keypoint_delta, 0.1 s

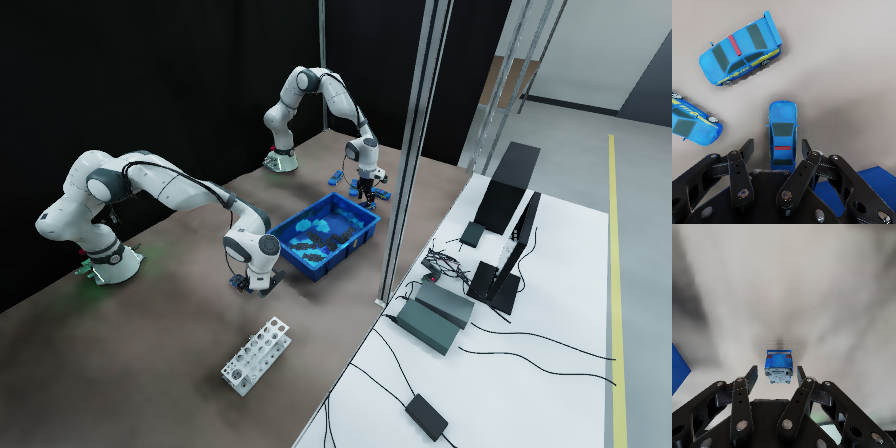R -340 959 722, -40 88 26, -56 -1 -83, 66. L 157 976 1272, -2 100 -1, 45 0 -90, 78. Camera 1020, 0 67 75, 100 0 0

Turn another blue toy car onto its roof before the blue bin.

R494455504504500500506503500 L504525492505501500501499508
